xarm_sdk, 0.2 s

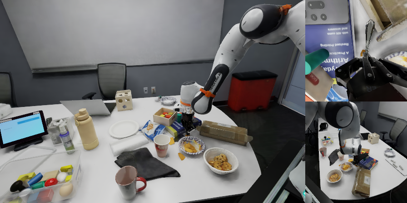R 567 -5 24, 2 -4 -100, -99 17 -2, 7. Camera 18 590 630, 77 -48 -42, -56 -83 -7
arm.set_servo_cartesian([566.9, -5.3, 24.0, -178.7, -2.0, -99.8])
arm.set_gripper_position(64)

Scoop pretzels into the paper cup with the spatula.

arm.set_servo_cartesian([560.5, 1.0, 29.7, -174.0, -1.4, -100.4])
arm.set_gripper_position(3)
